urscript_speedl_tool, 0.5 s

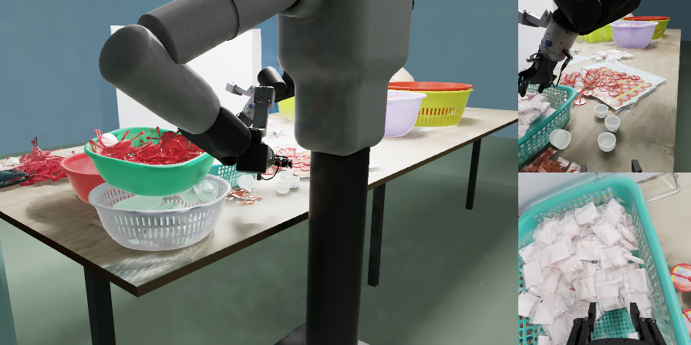R -100 286 1387, -52 80 30, 76 28 58, 41. L 34 270 1104, 22 34 91, 97 0 -23, 57. Camera 384, 0 26 97, 100 0 0

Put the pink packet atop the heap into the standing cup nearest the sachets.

speedl(in_tool([-0.006, -0.008, 0.034, 0.00, 0.01, 0.00]), a=5) # right
rq_move(105) # right
speedl(in_tool([0.000, 0.000, 0.000, 0.00, 0.00, 0.00]), a=5) # left
rq_move(46) # left
